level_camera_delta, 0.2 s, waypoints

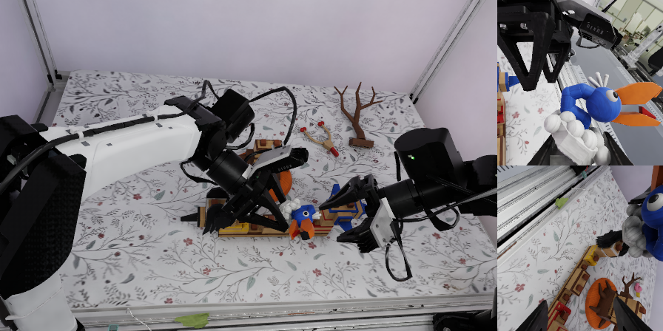R 235 512 310, -74 68 -3, -56 -59 58, 64. L 131 481 292, 81 37 -45, -30 -39 -87, 43. Camera 699, 12 77 63, 99 -15 0

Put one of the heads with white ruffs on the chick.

R520474503501498503501 L501495504504497500487
